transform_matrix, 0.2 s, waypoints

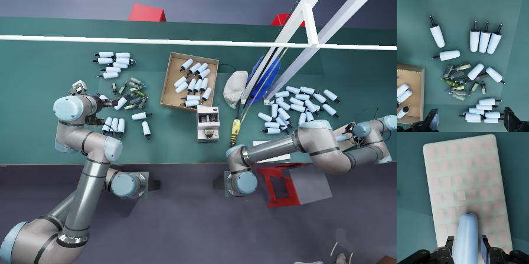R 285 -1034 89, 0 0 -100, -97 -24 0, 39. L 378 381 409, 47 1 -88, -1 100 1, 87. Camera -5 1 1297, 26 -6 -96, -2 -100 6
right matrix: 0.241 -0.970 0.001 0.285 -0.970 -0.241 -0.002 -1.034 0.003 -0.001 -1.000 0.089; gripper: 0.039
left matrix: -0.884 -0.013 0.467 0.378 -0.008 1.000 0.011 0.381 -0.467 0.006 -0.884 0.409; gripper: 0.087

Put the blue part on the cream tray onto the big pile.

right matrix: 0.242 -0.970 0.001 0.283 -0.970 -0.242 -0.002 -1.027 0.002 0.000 -1.000 0.082; gripper: 0.066
